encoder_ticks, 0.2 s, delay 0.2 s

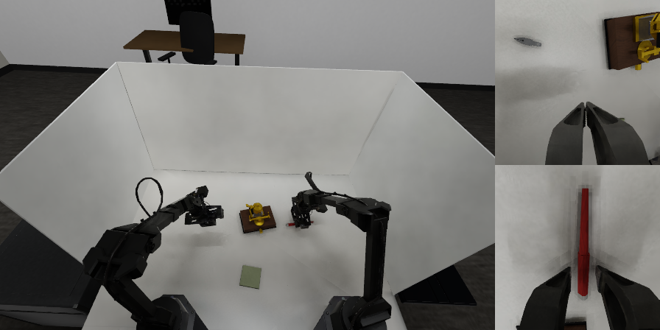R joints 13 32 14 -1 44 98, 408 -196 21, 0 1 -100, -99 -12 0, 29. L joints -9 1 38 -28 40 9, 333 177 141, 18 -34 -93, 0 -94 34, 0. Camera -114 69 943, 70 -3 -72, -1 -100 3
2195,2410,2205,2032,2544,3162,29,1949,2061,2476,1729,2504,2156,0

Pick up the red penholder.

2195,2415,2205,2032,2537,3162,29,1949,2061,2476,1729,2504,2156,0
